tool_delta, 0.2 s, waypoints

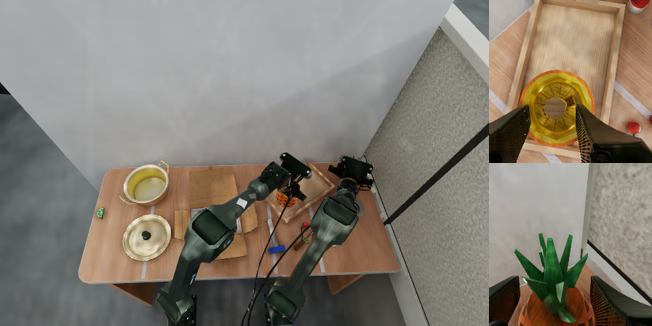R 432 948 626, 38 42 82, 91 0 -42, 59. L 156 884 496, 30 90 33, 74 0 -67, 41. Camera 1001, 0 83 56, 100 0 0

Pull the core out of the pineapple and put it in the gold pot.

R500500492500500500501 L504501512500502500499
